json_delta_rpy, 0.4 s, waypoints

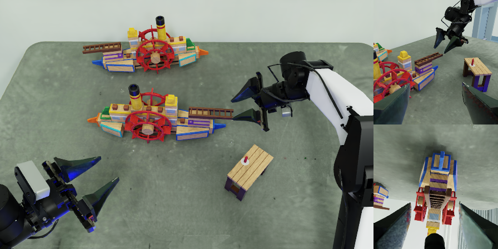R 460 -139 119, 10 78 -62, -99 3 -12, 51. L 223 153 223, 67 -72 -16, -73 -68 1, 59. Camera -7 -8 715, 57 0 -82, 1 -100 0

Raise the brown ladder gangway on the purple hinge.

{"right": {"position": {"x": 0.9, "y": 27.1, "z": -18.0}, "rotation": {"roll": 0.5, "pitch": -0.4, "yaw": -1.0}, "grip": 0.57}, "left": {"position": {"x": 0.0, "y": -0.1, "z": 0.4}, "grip": 0.69}}
